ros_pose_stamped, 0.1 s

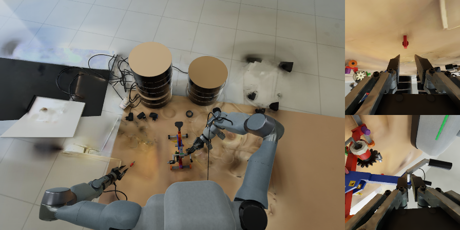R 333 -60 286, -51 69 -52, -72 -1 69, 9. L 299 380 74, 51 -46 -72, 67 74 0, 27. Camera 66 52 1517, 40 -2 -92, -5 -100 0
right_pose: {position: {x: 0.3326, y: -0.0596, z: 0.2864}, orientation: {x: 0.515, y: -0.703, z: -0.491, w: 0.002}}
right_gripper: {position: 0.0087}
left_pose: {position: {x: 0.2989, y: 0.3798, z: 0.0737}, orientation: {x: 0.336, y: 0.866, z: -0.132, w: 0.347}}
left_gripper: {position: 0.0269}

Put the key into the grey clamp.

right_pose: {position: {x: 0.3327, y: -0.0595, z: 0.2866}, orientation: {x: 0.515, y: -0.703, z: -0.491, w: 0.002}}
right_gripper: {position: 0.0000}
left_pose: {position: {x: 0.3011, y: 0.3794, z: 0.0738}, orientation: {x: 0.336, y: 0.865, z: -0.132, w: 0.348}}
left_gripper: {position: 0.0280}
